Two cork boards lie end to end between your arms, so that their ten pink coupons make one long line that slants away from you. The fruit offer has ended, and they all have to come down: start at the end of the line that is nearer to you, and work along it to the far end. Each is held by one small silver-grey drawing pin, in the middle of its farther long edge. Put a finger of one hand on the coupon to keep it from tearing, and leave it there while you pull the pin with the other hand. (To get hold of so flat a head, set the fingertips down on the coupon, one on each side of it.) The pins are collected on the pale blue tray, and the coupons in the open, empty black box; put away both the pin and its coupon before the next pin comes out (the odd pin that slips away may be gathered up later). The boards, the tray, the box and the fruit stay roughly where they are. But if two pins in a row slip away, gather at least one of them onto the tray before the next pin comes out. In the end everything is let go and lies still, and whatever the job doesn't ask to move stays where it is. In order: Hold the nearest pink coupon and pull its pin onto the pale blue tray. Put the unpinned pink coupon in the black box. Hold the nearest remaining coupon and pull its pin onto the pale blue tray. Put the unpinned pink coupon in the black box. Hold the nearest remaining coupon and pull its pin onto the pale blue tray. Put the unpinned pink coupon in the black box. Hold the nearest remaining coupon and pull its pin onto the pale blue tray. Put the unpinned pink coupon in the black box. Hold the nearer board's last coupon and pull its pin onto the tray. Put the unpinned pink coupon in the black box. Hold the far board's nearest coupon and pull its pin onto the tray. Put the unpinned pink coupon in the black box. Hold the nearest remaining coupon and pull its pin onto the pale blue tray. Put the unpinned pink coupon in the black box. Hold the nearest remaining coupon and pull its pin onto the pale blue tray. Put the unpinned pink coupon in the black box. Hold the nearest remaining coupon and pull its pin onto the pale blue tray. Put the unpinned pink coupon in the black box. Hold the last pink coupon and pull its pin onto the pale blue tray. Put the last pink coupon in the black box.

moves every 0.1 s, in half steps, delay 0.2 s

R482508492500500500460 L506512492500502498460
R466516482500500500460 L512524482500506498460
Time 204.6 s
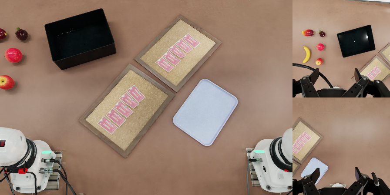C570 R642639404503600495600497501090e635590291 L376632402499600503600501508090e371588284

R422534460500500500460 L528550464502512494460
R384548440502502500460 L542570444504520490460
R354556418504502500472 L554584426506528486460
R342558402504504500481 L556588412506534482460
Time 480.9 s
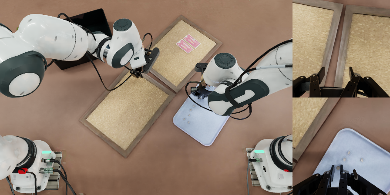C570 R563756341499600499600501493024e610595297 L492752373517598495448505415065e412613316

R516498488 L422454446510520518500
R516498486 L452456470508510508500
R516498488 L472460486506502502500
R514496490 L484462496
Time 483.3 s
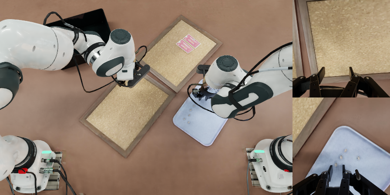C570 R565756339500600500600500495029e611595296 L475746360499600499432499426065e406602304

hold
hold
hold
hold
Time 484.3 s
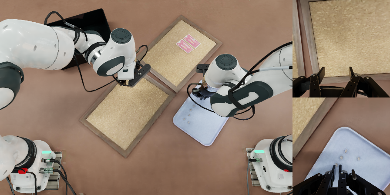C570 R565755340501600500600499497011e612594295 L476746361500600499432499426065e406603305

R486470640500446502500
R484490650500440500500
R480512654498436500500
R476530656496436498500
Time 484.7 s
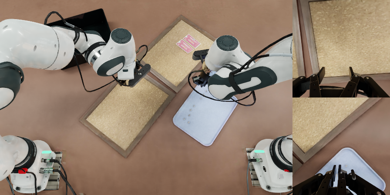C570 R565744359500600501597500523010e615594297 L476746361500600499432499426065e406603305

R470542660496436498500
R466548658496442498500
R464548656496448500500
R466554636496462500500
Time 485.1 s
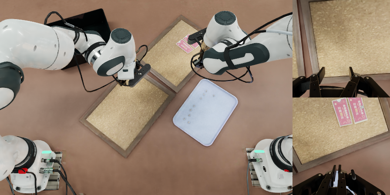C570 R564743379500600502587499549010e613598305 L476746361500600499432499426065e406603305

R468558618496472502500
R470560582496482502500
R472560554496488502500
R476550528496492502500
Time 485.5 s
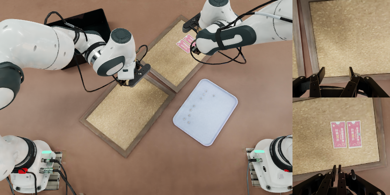C570 R562746400501600502577498564010e609606317 L476746361500600499432499426065e406603305

R480540512496494502500
R484532504496496502500
R486528502496496502500
R486528500496496502500
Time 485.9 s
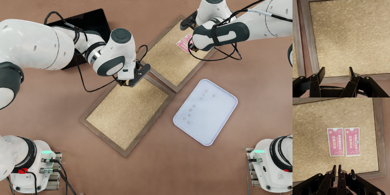C570 R561749404501600501576498565010e608610322 L476746361500600499432499426065e406603305

R486528500496496502500
R488528500
R492522502
R494514504
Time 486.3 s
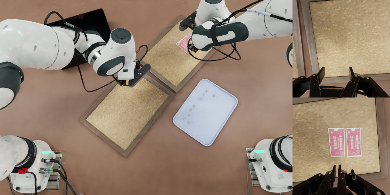C570 R560750403501600500575499566010e607611323 L476746361500600499432499426065e406603305

R496504504
R498496502
R498492500
R500494496
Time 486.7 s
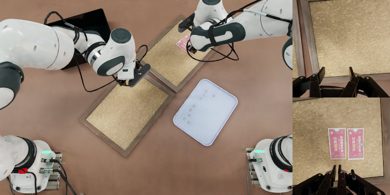C570 R559753404501600499575500567010e607613325 L475746361500600499432499426065e406603305

R500494496
R500494496
R502494496
R502496496
R502496496
R502496496
R502506494
R504516494500498502500
R506526494
R506534494500496500500
R504534496
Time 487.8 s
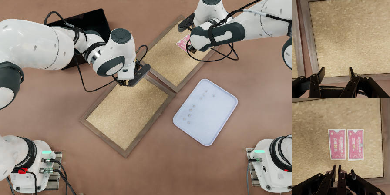C570 R559753404500600500574500567010e607613325 L475746361500600499432499426065e406603305

R500532498
R498530502
R498526504
R498524504
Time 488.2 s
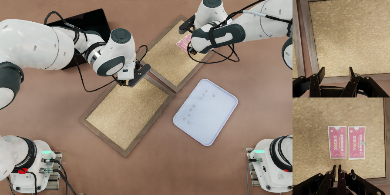C570 R560755403500600499574500568010e607614325 L475746361500600499432499426065e406603305

R498520504
R498520506
R498520506
R498520506
R498518504
R498514506
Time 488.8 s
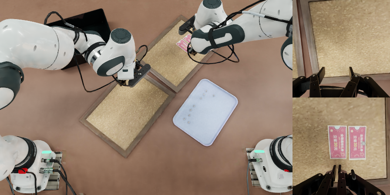C570 R560756403500600500573500568010e607614326 L475746361500600499432499426065e406603305

R498506506
R498500508
R498498506
hold
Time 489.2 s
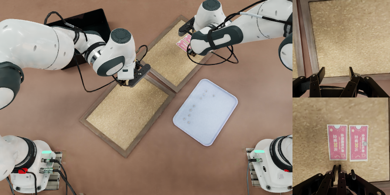C570 R560759403500600500573500568010e606615327 L475746361500600499432499426065e406603305

hold
hold
hold
R502498498
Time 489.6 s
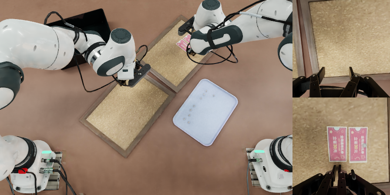C570 R560759403500600500573500568010e606616327 L475746361500600499432499426065e406603305

R502498498
R502498498
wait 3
R500498500
R496496500
R494496502
R492498504
R492498506
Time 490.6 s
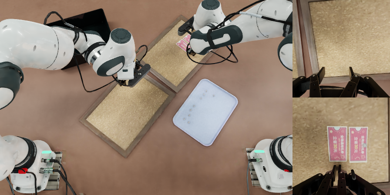C570 R559758403500600500573500568010e606616327 L475746361500600499432499426065e406603305

R490500510
R490502512
R486504514
R484506516
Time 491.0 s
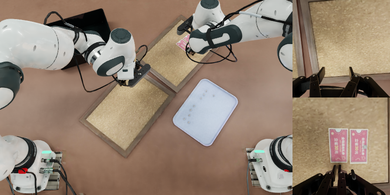C570 R558757404500600500573500569010e606616327 L475746361500600499432499426065e406603305

R484508518
R482508518
R482508520
R482508520
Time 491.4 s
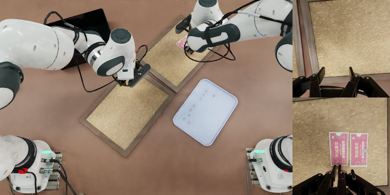C570 R556757406500600500572500569010e605617327 L475746361500600499432499426065e406603305

R482506520
R482506520
R482506518
R484506516
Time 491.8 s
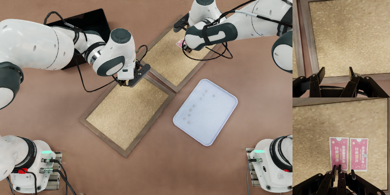C570 R554757408500600500572500569010e604619329 L475746361500600499432499426065e406603305

R486506514
R490506510
R494506508
R496502504
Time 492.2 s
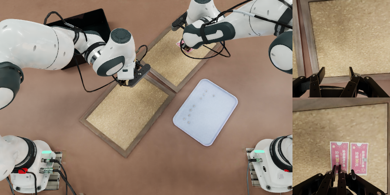C570 R552757410500600500572500570010e603621330 L475746361500600499432499426065e406603305

R496496504
R498484502
R498472502
R490466510500504500540
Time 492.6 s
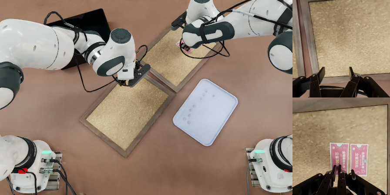C570 R552757411500600500572500570010e603621330 L475746361500600499432499426065e406603305

R482462516500504500540
R466460530500504500540
R454462544500504502540
R444476556500504502529
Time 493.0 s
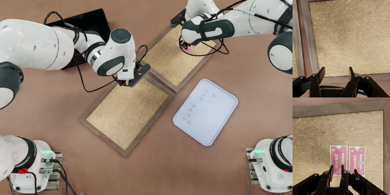C570 R550753413501600499572500570037e602622330 L475746361500600499432499426065e406603305

R438492564500506502516
R442508564500506502500
R446518560500506502500
R458520548500506502500
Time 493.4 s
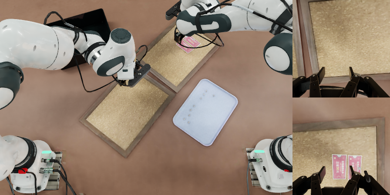C570 R544748420501600500571500570065e601624331 L475746361500600499432499426065e406603305

R468516536500506502500
R478510524500506502500
R486504514500506502500
R490502508500506502500
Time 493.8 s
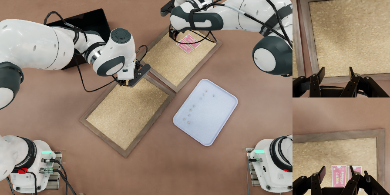C570 R539750426501600500571500570065e598632335 L475746361500600499432499426065e406603305

R492500506500506500500
R492500504500506500500
R492502504
R494504504
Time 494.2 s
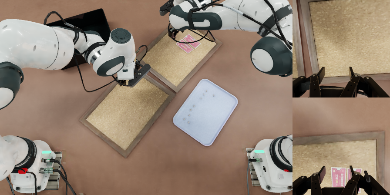C570 R538750427501600500572500570065e597633335 L475746361500600499432499426065e406603305

R498504502
hold
hold
hold
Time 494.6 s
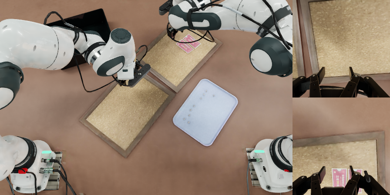C570 R537750427501600500573500568065e597634335 L475746361500600499432499426065e406603305

hold
hold
R502514498500500502460
R504528498500500502460
R504540498500500502460
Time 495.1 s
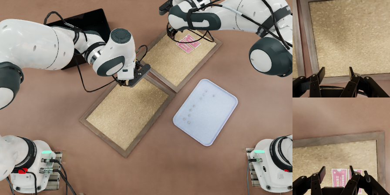C570 R537750427501600500573499568065e597635336 L475746361500600499432499426065e406603305

R506546500500500502462
R504542502500500502478
R502534504502500502486
R500520506
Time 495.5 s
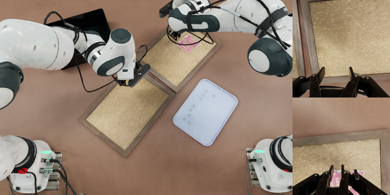C570 R538755426501600499573500568019e597636336 L475746361500600499432499426065e406603305

R498510508
R498504508
R498502508
R498502508
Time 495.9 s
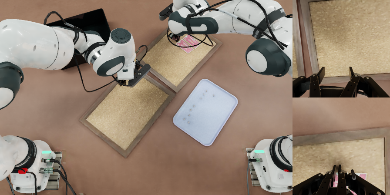C570 R538758426501600499573500568010e596638337 L475746361500600499432499426065e406603305

R498502506
R500502504
hold
hold
